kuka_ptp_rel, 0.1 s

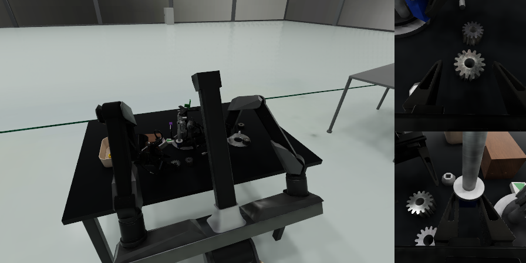R joints 47 114 -54 -51 20 -31, 321 82 80, 25 92 -30, 97 -26 2, 22. L joints -16 91 -10 -54 -44 47, 242 143 50, 24 -84 -49, -96 -27 -2, 68. Camera -512 246 680, 81 -25 -53, -29 -96 0

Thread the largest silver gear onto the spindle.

R: GRIP(0.0)
L: PTP_REL {A1 -0.96, A2 2.75, A3 0.03, A4 -3.42, A5 1.12, A6 -0.49}
L: GRIP(66.1)
